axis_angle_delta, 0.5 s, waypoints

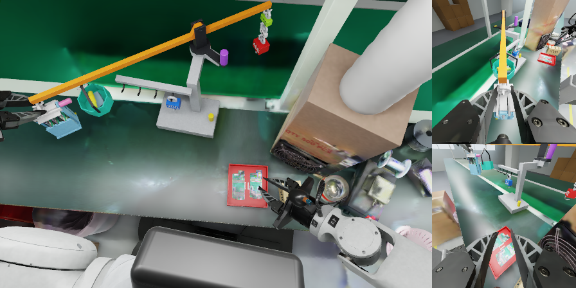R 237 -96 157, 40 74 -53, 88 -48 0, 30. L 296 482 267, 49 -61 -62, -79 -62 0, 27. Camera 107 6 907, 27 5 -96, 20 -98 0

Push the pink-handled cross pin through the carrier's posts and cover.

right gripper: 3.0
left position: -0.1 -0.1 -0.9; rotation: -0.28 0.91 0.30 0.2; gripper: 0.0
